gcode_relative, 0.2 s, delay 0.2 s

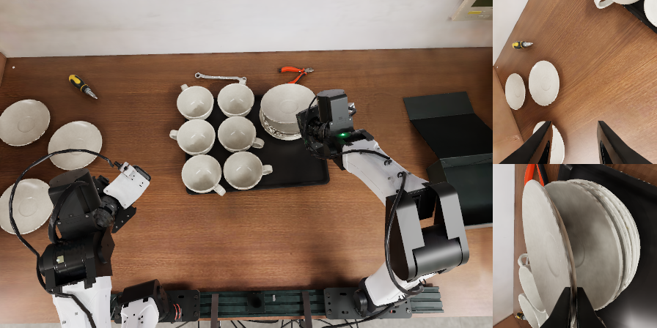R 454 -120 111, 62 28 -73, -67 -31 -68, 5. L 237 310 240, 64 17 -75, -49 -66 -57, 36. Camera 31 24 920, 35 1 -94, -2 -100 -1

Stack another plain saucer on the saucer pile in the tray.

T1 G91 G1 X-7.4 Y-3.1 Z6.1 A0.0 B0.1 C0.2 S53.5
T2 G91 G1 X1.9 Y22.0 Z-21.0 A1.6 B1.1 C3.4 S35.9
